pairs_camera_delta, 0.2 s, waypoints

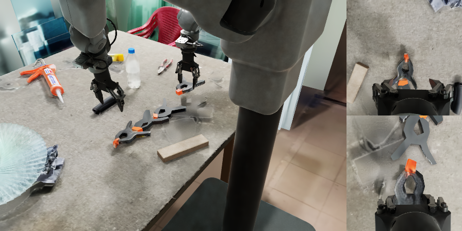R 63 -133 1414, 0 82 58, -88 -27 39, 63. L -213 -31 1099, 10 72 69, -84 -31 44, 89. Camera 772, 0 -82 -58

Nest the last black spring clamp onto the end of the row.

R: position x=-10 y=+26 z=-5 rotation rx=-0.2 ry=+4.3 rz=+3.1 grip=-15 | L: position x=+0 y=+0 z=+0 grip=+1
